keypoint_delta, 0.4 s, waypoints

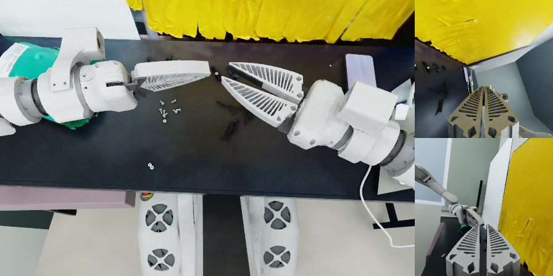R 39 352 243, -88 -2 47, 47 -15 87, 17. L -13 357 259, 98 1 20, 6 -97 -25, 2. Camera 549, -1 93 37, 100 1 0

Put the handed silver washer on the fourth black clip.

R494501496502493504498494496 L503502494496494509499486505
